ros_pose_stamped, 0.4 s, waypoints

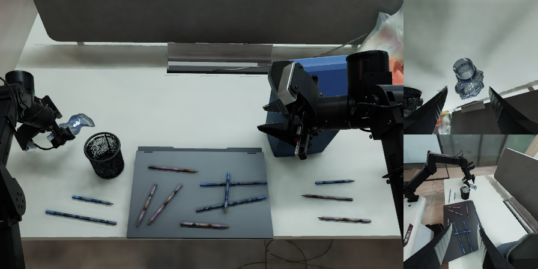R 400 -121 342, 24 83 -50, 97 -26 4, 45. L 566 393 38, 36 -25 -90, 77 63 14, 79. Camera -4 -2 856, 57 0 -82, 5 -100 3
right_pose: {position: {x: 0.3999, y: -0.1208, z: 0.3420}, orientation: {x: -0.681, y: -0.534, z: -0.407, w: 0.293}}
right_gripper: {position: 0.0453}
left_pose: {position: {x: 0.5656, y: 0.3925, z: 0.0375}, orientation: {x: 0.429, y: 0.874, z: -0.033, w: 0.225}}
left_gripper: {position: 0.0791}

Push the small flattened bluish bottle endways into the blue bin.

right_pose: {position: {x: 0.4002, y: -0.1208, z: 0.3414}, orientation: {x: -0.677, y: -0.539, z: -0.408, w: 0.291}}
right_gripper: {position: 0.0458}
left_pose: {position: {x: 0.5702, y: 0.3928, z: 0.0248}, orientation: {x: 0.428, y: 0.875, z: -0.028, w: 0.226}}
left_gripper: {position: 0.0777}
